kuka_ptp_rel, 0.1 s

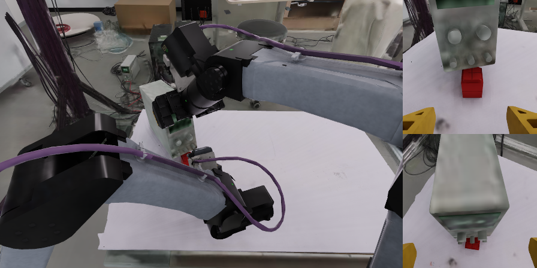R joints 49 107 98 -41 12 13, 357 43 210, 58 34 -74, 51 -86 0, 92. L joints -70 122 76 -45 -72 -91, 276 15 77, 89 33 -31, 35 -94 0, 56. Camera -71 -9 552, 71 2 -70, 2 -100 0

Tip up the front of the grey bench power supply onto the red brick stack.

END
